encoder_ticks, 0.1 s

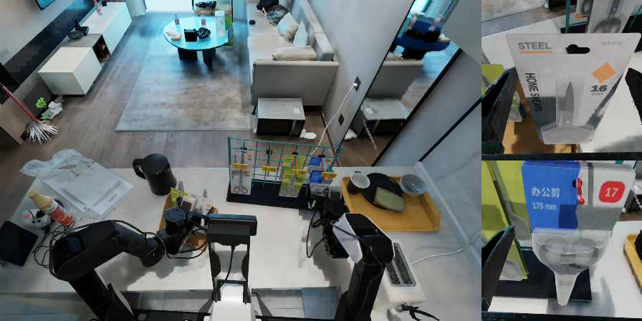R joints 5 102 -24 -86 -8 0, 452 -317 271, 98 -5 -18, -6 -100 0, 100. L joints -45 88 -25 -55 32 2, 347 140 281, 89 -24 -40, -27 -96 -1, 87. Camera -43 -19 1051, 62 2 -79, 6 -100 1
2105,3213,1769,1074,1953,2053,100,1531,3047,1767,1417,2407,2070,87

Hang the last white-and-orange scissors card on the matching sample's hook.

2110,3205,1794,1057,1950,2051,101,1456,3077,1685,1461,2480,2066,47
